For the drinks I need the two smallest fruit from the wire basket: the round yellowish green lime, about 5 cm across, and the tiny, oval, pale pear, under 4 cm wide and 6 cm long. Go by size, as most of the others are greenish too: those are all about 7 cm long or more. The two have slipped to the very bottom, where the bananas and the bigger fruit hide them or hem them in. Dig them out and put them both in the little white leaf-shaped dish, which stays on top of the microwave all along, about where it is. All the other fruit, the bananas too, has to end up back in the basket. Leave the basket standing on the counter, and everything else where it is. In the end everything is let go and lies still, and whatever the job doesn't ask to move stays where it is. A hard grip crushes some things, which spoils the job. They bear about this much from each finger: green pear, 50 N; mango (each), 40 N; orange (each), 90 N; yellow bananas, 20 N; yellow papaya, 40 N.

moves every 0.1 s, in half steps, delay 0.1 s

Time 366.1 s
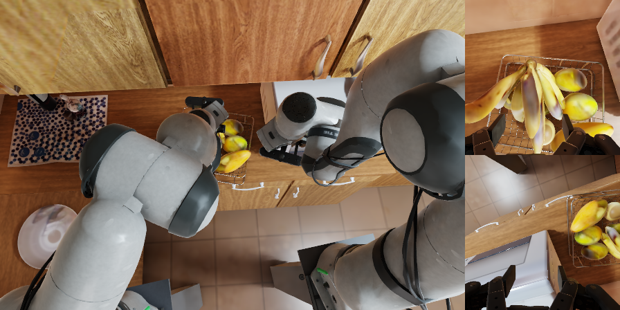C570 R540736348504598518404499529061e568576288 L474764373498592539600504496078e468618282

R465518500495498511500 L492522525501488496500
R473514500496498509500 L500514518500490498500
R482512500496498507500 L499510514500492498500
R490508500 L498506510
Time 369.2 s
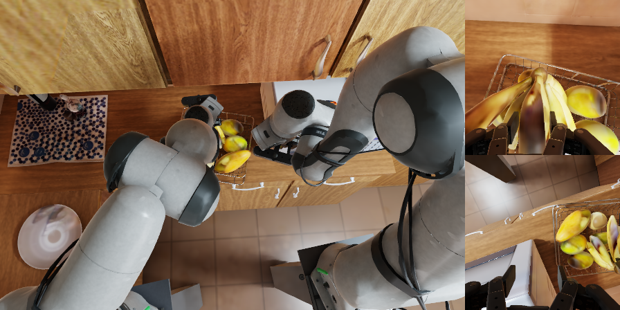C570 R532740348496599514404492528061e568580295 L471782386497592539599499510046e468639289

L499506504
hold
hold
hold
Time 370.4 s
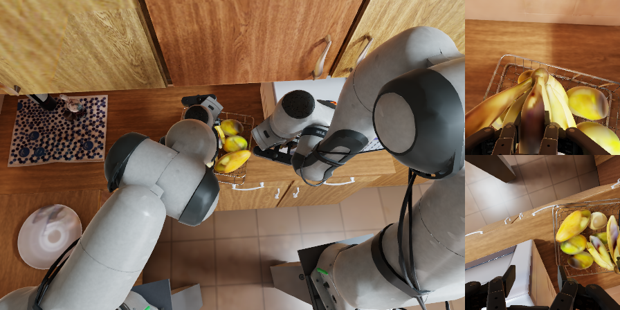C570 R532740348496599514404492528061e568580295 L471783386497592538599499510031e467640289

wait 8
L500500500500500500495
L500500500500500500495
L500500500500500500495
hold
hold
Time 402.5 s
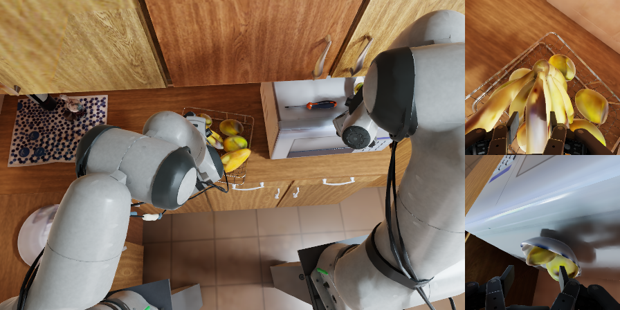C570 R618732386546560565413517546064e572587305 L464783368496591541580478556046e457633293

R476464463 L502514517
R483476469 L503506503
R487478476 L501506504
R488482481 L499508506
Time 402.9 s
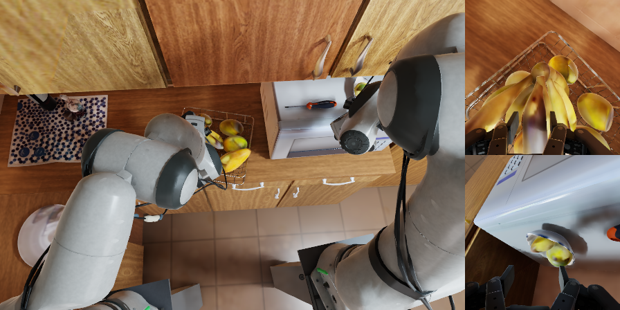C570 R614726380546560565413517546064e572580296 L464787371496591541580478556046e457638294

R490486483 L501504506
R491488486 L501504504
R495490488 L501502504
R496490489 L501500504
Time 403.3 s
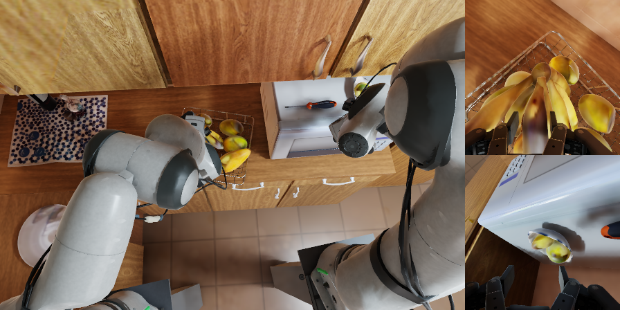C570 R612723377546560565413517546064e572578292 L464788372496591541580478556046e457639294

R493492488
R491492486
R493492488
R497496493
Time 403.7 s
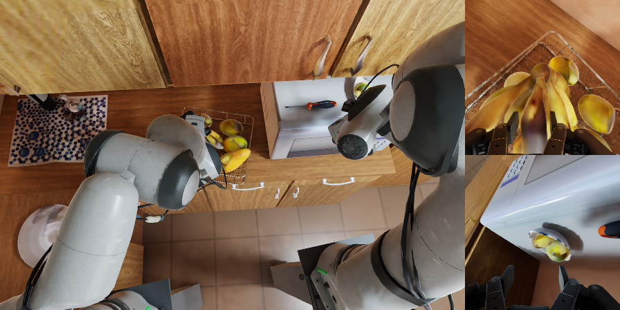C570 R611722375546560565413517546064e572576290 L464788372496591541580478556046e457640294

hold
hold
hold
hold
L500500498500500500482
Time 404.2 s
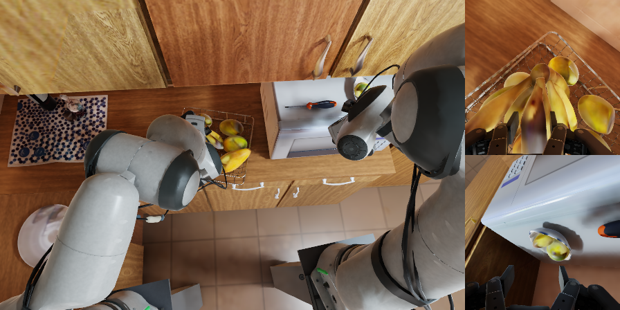C570 R611721375546560565413517546064e572576289 L464788372496591541580478556046e458640294

L500500500500500500482
L500500500500500500484
L500500500500500500494
hold
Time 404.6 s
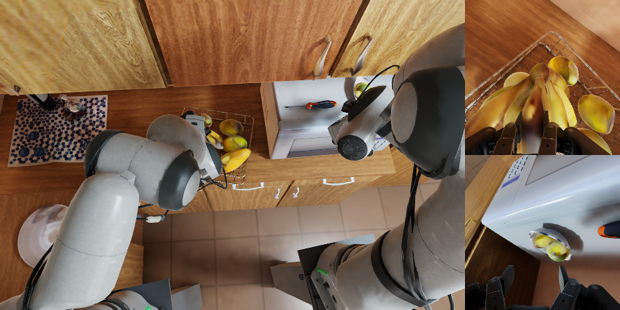C570 R611721375546560565413517546064e572576289 L464788372496591541580478556028e458639294

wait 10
L500490500
L500478500
L500468500
L501462504
L500464508
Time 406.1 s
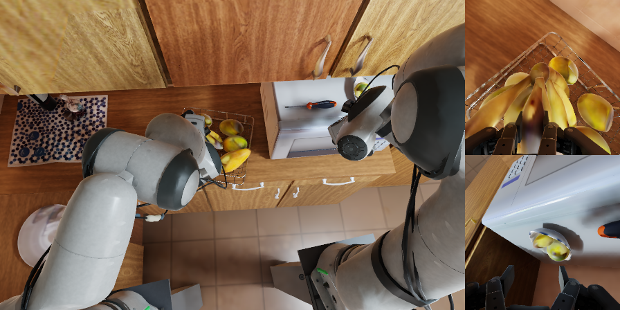C570 R610721375546560565413517546064e572576289 L464785371496591541580478556028e458637293

L498470510
L498490510
L500506510
L502510509
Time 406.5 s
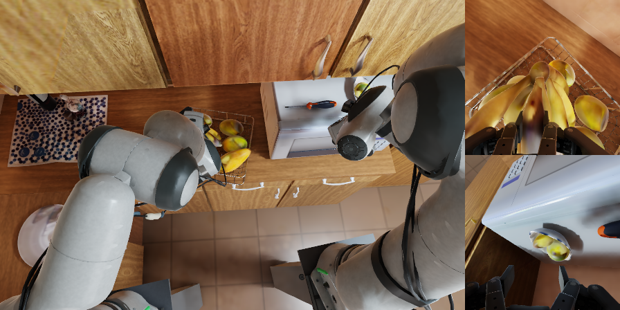C570 R610721375546560565413517546064e572576289 L463782372496591540580478557028e458634293

L502508511
L502502511
L502506509
L500508508
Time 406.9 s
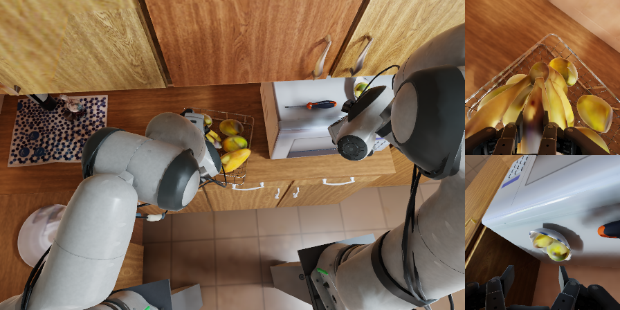C570 R610721375546560565413517546064e572576289 L463785372496591541580478556028e458637293

L500510508
L499514506
L499512506
L497510503
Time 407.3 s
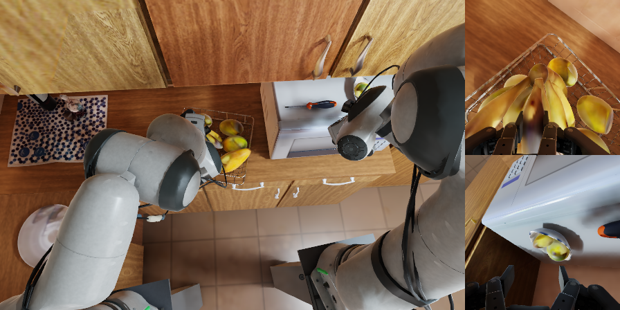C570 R610721375546560565413517546064e572576289 L464786373496591541580478556028e458638293

L497508503
L498508501
L498506501
L498506501
L498506501
L498506501
L498506501
L498506501500500500518
L498506501500500500518
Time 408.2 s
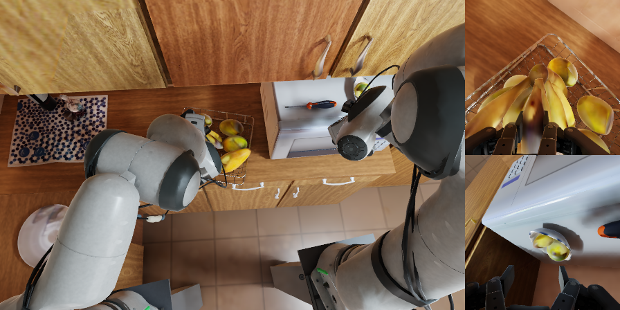C570 R610721375546560565413517546064e572576289 L464787373496591541580478556029e458639294

L497506503500500500517
L503498505500500498507
hold
hold
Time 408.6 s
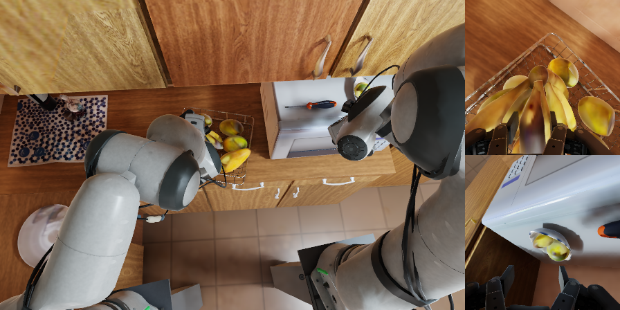C570 R610721375546560565413517546064e572576289 L463788373496591541580478556046e458640294

hold
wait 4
L501488494
L501474488
L501452480
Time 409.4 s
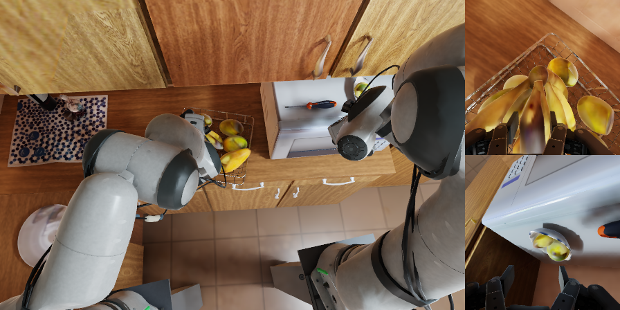C570 R610721375546560565413517546064e572576289 L463786372496591541580478556046e457637294

L502442474
L503424460496500499500
L504412450
L504418450494500501500
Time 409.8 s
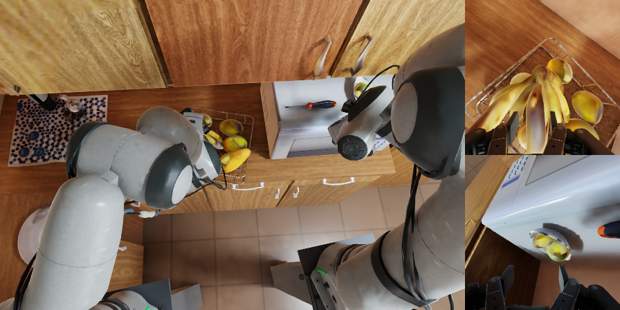C570 R610721375546560565413517546064e572576289 L464773367497591541579478556046e456625291

L504436458494500501500e518426459
L503474478
L501494494
L495506503
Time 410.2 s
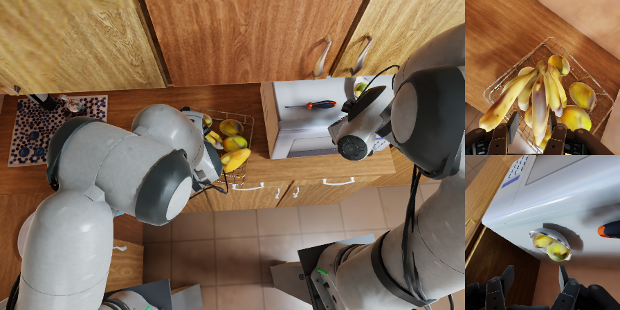C570 R610721375546560565413517546064e572576289 L465762360496592538580480557046e458611285

L497504505
L501502502
hold
hold
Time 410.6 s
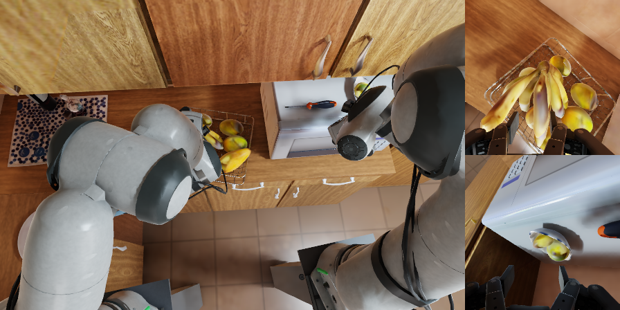C570 R610721375546560565413517546064e572576289 L464762360496592538580480557046e458612285

hold
hold
hold
hold
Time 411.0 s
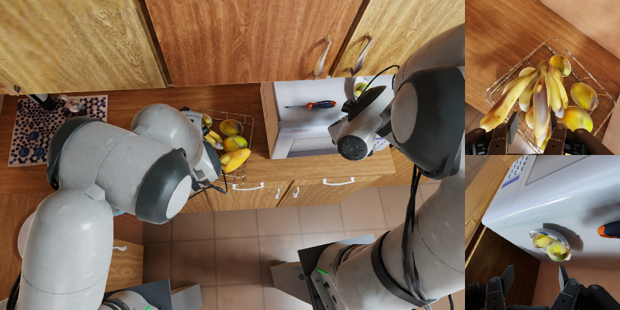C570 R610721375546560565413517546064e572576289 L464762360496592538579480557046e458612285

hold
hold
hold
hold
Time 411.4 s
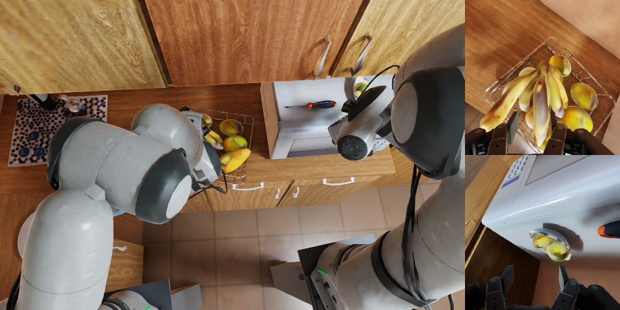C570 R610721375546560565413517546064e572576289 L464762360496592538579480557046e458612285

hold
hold
hold
hold
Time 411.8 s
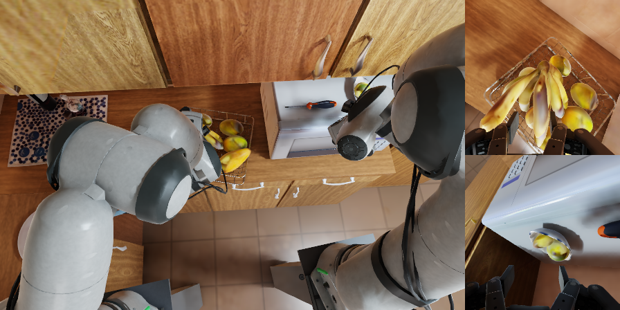C570 R610721375546560565413517546064e572576289 L464762360496592538580480557046e458612285

done
